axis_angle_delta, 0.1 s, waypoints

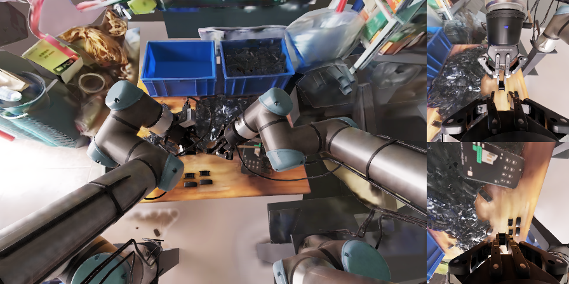R 366 27 128, 0 46 -89, -100 1 0, 18. L 370 87 161, -2 -53 -85, -100 2 1, 38. Camera 72 62 768, 46 -4 -89, -5 -100 2

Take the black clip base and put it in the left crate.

right position: 0.1 0.0 0.2; rotation: 0.73 -0.64 -0.26 0.3; gripper: 0.0
left position: -0.2 -0.5 -0.5; rotation: 0.20 -0.67 0.71 0.6; gripper: 3.8
